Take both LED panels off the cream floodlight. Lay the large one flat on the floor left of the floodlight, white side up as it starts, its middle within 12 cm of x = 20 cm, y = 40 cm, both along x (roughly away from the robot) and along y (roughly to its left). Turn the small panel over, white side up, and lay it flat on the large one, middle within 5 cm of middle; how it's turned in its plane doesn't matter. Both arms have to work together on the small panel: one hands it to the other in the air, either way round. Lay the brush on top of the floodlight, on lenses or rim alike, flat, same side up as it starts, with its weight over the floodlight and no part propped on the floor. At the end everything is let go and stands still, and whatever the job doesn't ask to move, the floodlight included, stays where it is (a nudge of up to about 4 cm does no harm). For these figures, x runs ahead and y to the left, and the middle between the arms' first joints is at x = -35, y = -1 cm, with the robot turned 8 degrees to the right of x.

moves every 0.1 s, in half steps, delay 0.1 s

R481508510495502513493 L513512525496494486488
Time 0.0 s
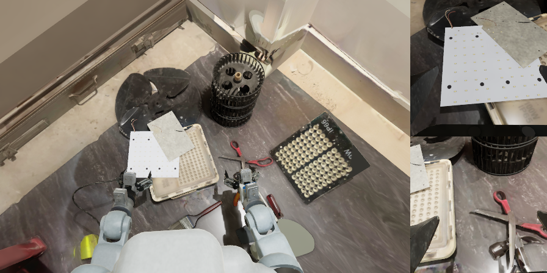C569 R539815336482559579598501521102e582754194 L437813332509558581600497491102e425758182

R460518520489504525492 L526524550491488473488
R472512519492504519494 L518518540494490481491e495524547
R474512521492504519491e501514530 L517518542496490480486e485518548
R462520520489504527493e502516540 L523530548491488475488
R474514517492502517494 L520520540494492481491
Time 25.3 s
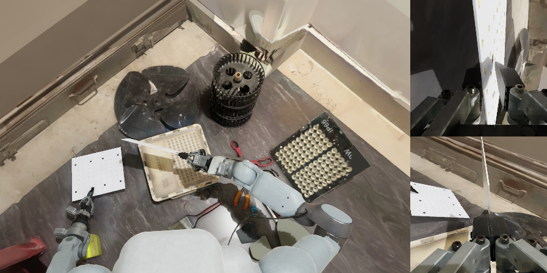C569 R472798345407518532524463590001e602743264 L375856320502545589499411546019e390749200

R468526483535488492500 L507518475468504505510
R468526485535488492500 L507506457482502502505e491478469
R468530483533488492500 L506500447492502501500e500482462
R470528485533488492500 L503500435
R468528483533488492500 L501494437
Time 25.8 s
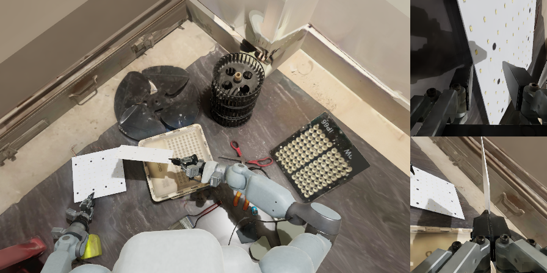C569 R465804340405516527510434575001e596747266 L376859311502561579503420561032e385743194

R472526487531488491500 L503466453
R472524487529490493500 L510446465500502498500
R481516494522494496500 L514448482
R481516490520494496500 L530454495506506495500
R481518490523492493500 L548454501509510491500
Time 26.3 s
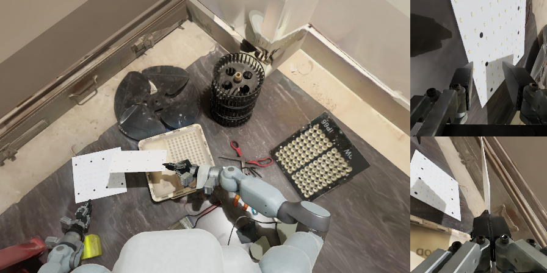C569 R458810336404516522499417556001e590750268 L377849303504560580503420560032e382733186

R477518490523492493500 L551450507511510489500e502484480
R479516492522492496500 L551452508511510491500e506490481
R479518492522492496500 L555454510513510489500
R479520492523492493500 L561456509511512489500
R488512497514496496500e490496519 L537474504505506493500
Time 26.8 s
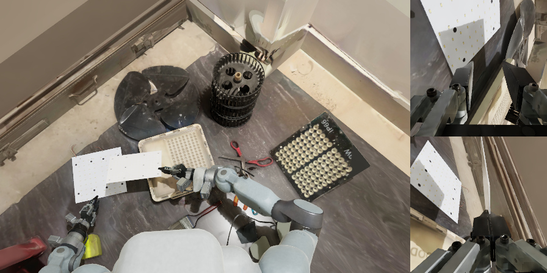C569 R453815332403517518490408537001e586752270 L390836306516550585500414551032e381730182

R494502503e498492516 L537472506507506493500
R498500504 L547462509511510491500
R500500504 L557454510513512489500
R500498504 L535474504505508493500
R501498506 L537476504505508493500
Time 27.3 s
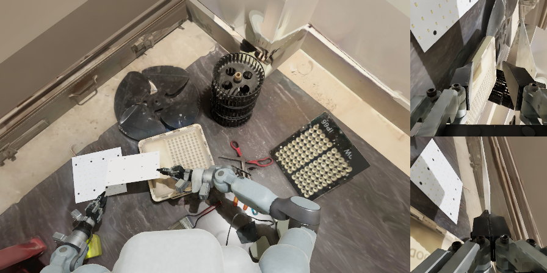C569 R452816331403518517489406534001e585751272 L400827308525541588497410543032e381728181

R500498504 L549464507509510491500e509504493
L555458508511510491500e511506491
Re501492512 L535474506507506493500
Re502490514 L529480505505504493500
L529480505505504493500
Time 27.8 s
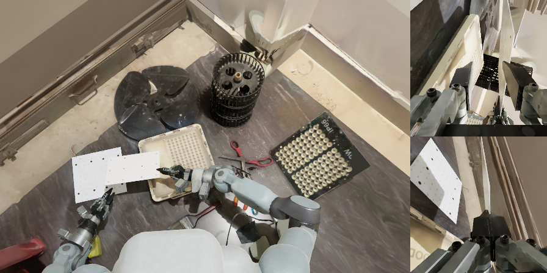C569 R452815332403517517489406534001e585750273 L410818311533533588494407537032e382728180

L533478504505506493500
L526484503506506495500
L520488502504504498500
L516492502
L514492500502502498500
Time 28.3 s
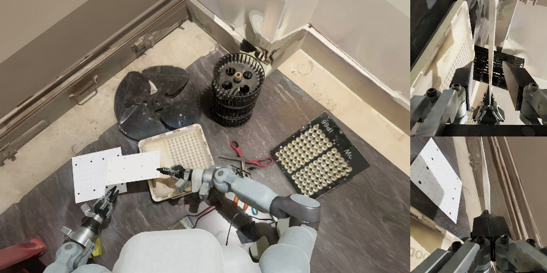C569 R452815332403517517489406534001e585750274 L415813312538528588492406533032e382729181

L514494498502504498500
L514496498502504498500
Re501492510 L512496501502502498500
Re501492510 L508498501
L506500499
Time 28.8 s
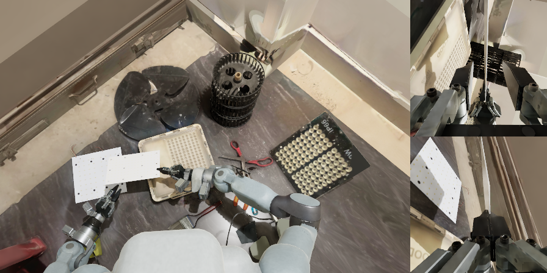C569 R452815332403517518489406534001e585749275 L418811313540525588491405531032e382729181

L504502498
L504504498
L504504498
L504504498
L504504498
L504504498
L504504498
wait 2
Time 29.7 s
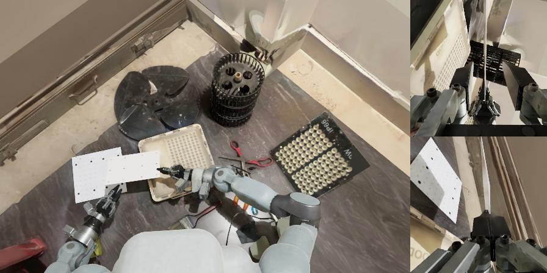C569 R452815332403517518489406533001e585749275 L419811312540525588490405531032e382730181

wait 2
L506508515
L511512531500498500500
L514514541498496500491
L514516541498494502491
L514514541500496502489
L516516538500496500493
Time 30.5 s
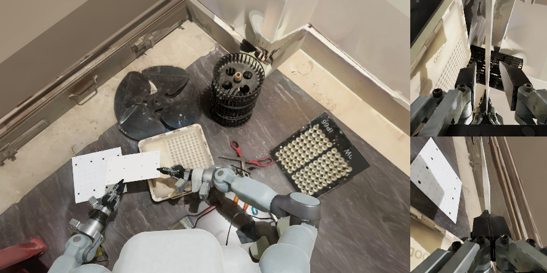C569 R452815332403517518489406533001e585749275 L422814320537526589490406532024e385735184

L507510525498498500478
L505504508498500500480
L498500500500500500489
hold
hold
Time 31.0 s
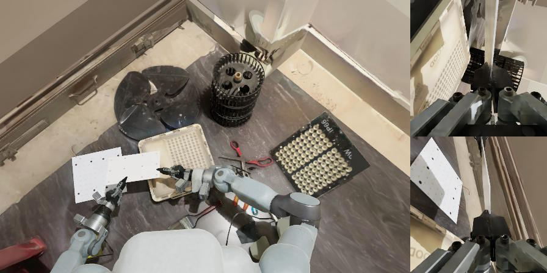C569 R452816332403518517489406534001e585749275 L423816325536526589490406532002e387739186

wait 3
R500500502500500500526
R500500502500500500526
R500502500500500500521
R502504498500500500506
R502504496
R500506496
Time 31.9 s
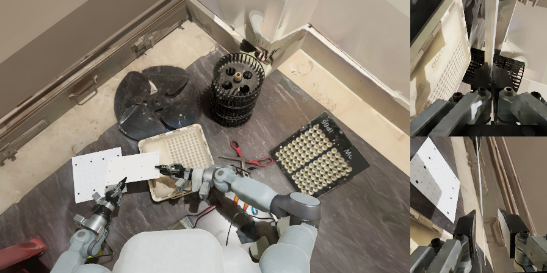C569 R452815333403516518490406533025e585749275 L423816324536526589490406532002e387739186

R500508496
R529502489500498498511
R558496482500498498511
R572496480500500496508
R565500469493500491510 L476512503500496502499
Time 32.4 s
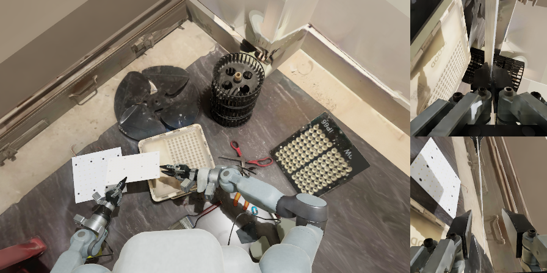C569 R460814332403517518490406533035e591746274 L423816324536526589490406532002e387739186

R560502459486500485509 L452526505500492504499
R553508454481502478513e561454485 L435534509500490504499
R541514449477502474509e553456488 L435532511500490504499
R532512442477500474513 L435532511500490504499
R534512444477500474509 L437532509502490504499e517524512
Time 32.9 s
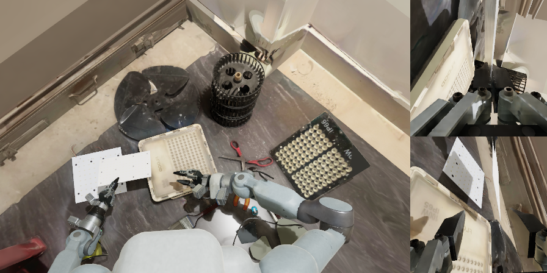C569 R474816323408536517475415547051e605736269 L412822325530528591491406531002e388741188

R538514444477500472513 L435534509502490504499e518524514
R536512446477500472509 L433534509500490504499
R537512448475502473512 L431532512500490504499
R537512448475502473508 L435532511500490504499
R539514448477502472513 L435534509500490504499
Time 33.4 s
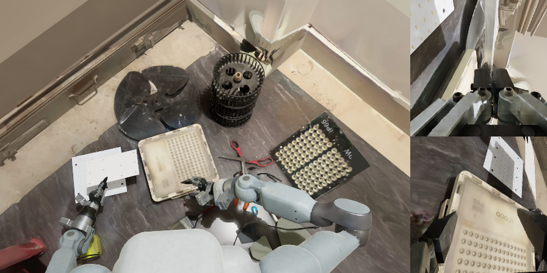C569 R484820311421560509458436564068e613728268 L396830328522528593492405530002e390746193

R539514448477502472509 L436534507500490504499
R541516447477502472513 L436534507500490504499
R541514449477500472509 L438536507500490504499
R531526448475502473510 L437534509500490504499
R521534451475502473506 L437536509500490504499
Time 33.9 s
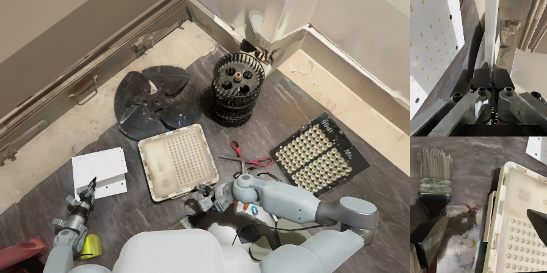C569 R494825300438578496448463577086e614725269 L381838329514528595493405529002e391750200

R501548450477500474506 L460522504500494502499
R492552461481502478500e456542521 L484510502
R490548465484502482500e459542514
R498530478491500489500
R498524486493500491500
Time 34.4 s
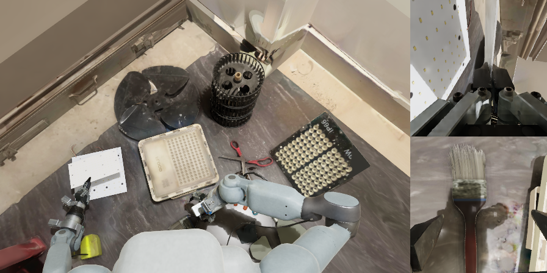C569 R493835290453587483444486582092e606732274 L374842330511528595494405529002e392752204

R500528484493500489500
R496526480491500491500
R498522482493500493500
R500520486495500492500
R500518484493500493500
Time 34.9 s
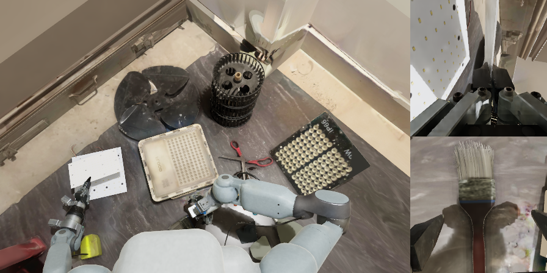C569 R492840287459589479445494583092e602735276 L374842330510528595494404529002e392752204

R500518486493500493500 Le489494505
R501518488495500494500 Le489492505
R501516488495500494500
R503510490
R503506490
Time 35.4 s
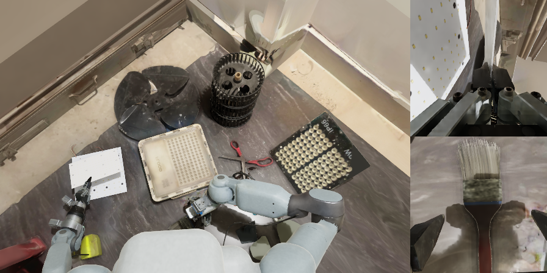C569 R492843286462590476445499583092e599737277 L375842330511528595493404529002e391751205

R503504492 L496498500
R503504494
R503504494
R503504492
R503504492
R503504492
R503504492
R503504492
R503504492
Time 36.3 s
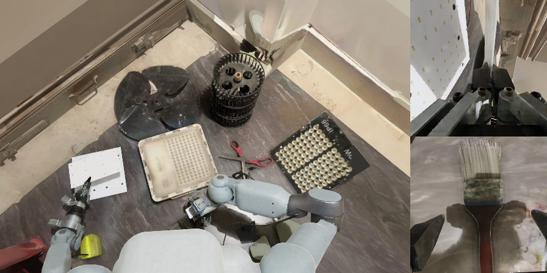C569 R492843285463590476445499583092e598738277 L375842330510528595493404529002e390751205

R501502494
hold
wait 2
R491528493 L494528497500496500499
R483556488 L488556497502492500499
R488546485 L494550497500494498499
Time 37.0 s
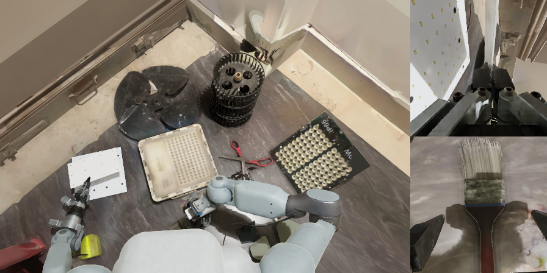C569 R491846284463590476445500583092e596739277 L374844330509527596493404527002e391752207

R491548489 L496540496496496500499
R481558492 L492532499
R487544487 L502526500
R495534490500502498494 L502526498486502504514
R492534499500502500494 L500524500475504509511
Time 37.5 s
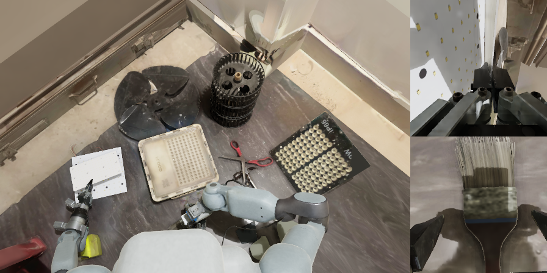C569 R487858281463590475445500583092e590745276 L373853330507530595493405530003e395756213

R487538491500500500493 L502518502469506513521
R491538493 L506514503469506513514
R496522496500500500460 L509508493471506509516
R500508500500500500460 L508504483470504505510
R500500504500500500460 L504500465480502504506
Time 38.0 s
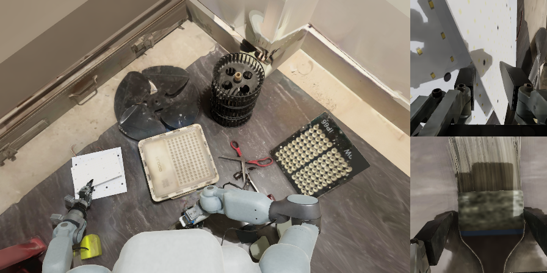C569 R484865279463590475445501584076e586749275 L372859329505553584503415553026e390751208

R500500502500500500460 L503494455492502501500
R500500502500500500460 L501500439
R500500502500500500460 L497494440
R500474502 L499460450
R500448504 L499432456
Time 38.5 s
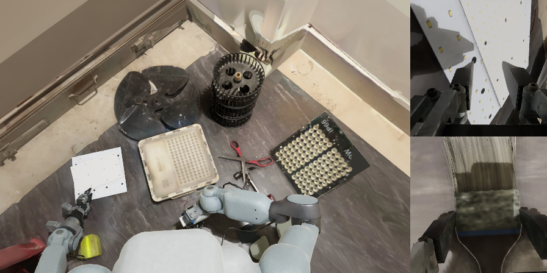C569 R485864279464590475445501584066e586748275 L371857316505561579505421561031e385743198

R497428508 L502412464
R493420513 L506410463e479430436
R493436511 L508446477e493460458
R493454511e514492498 L505480491
R497470506e510496495 L504500498
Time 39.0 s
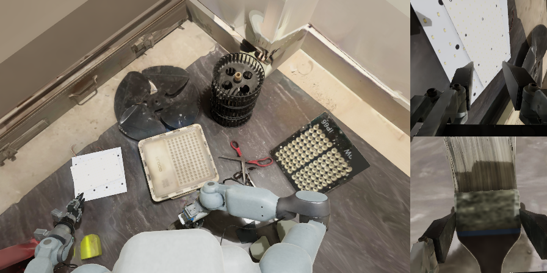C569 R485850280464590475445501583066e591744277 L371840309505561579505421561031e380730185

R499478506 L502504498
R498482504 L502504498
R501482508 L502504498
R499480508
R501480508
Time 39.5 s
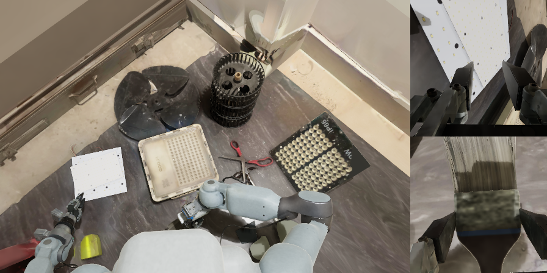C569 R484845281463590475445501583066e592743277 L371840309505561579505421561031e380730185

R499484506
R501490506
R500496504
R501498506
R501498506
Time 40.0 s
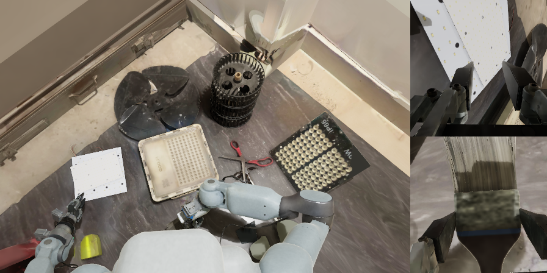C569 R484843281463590475445501583066e593742278 L371840308506561579505421561031e380730185

R501498506
R501496506
R501496506
R500498504
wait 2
R489498529500504500490
R480498558500508500490
R472498577502510502490
R474498575502510500490
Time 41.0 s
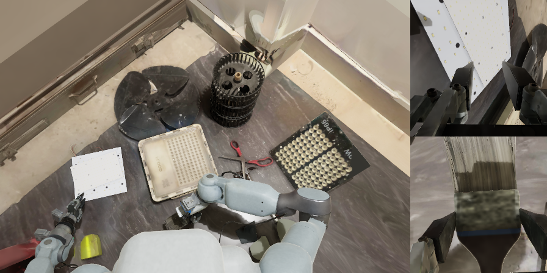C569 R482843288462589476448501585066e590742280 L371840308506561579505421561031e380730185

R476500573502510500490
R474498573502510500490
R476500573500510500490
R474498573500508500490
R476500575502510500490
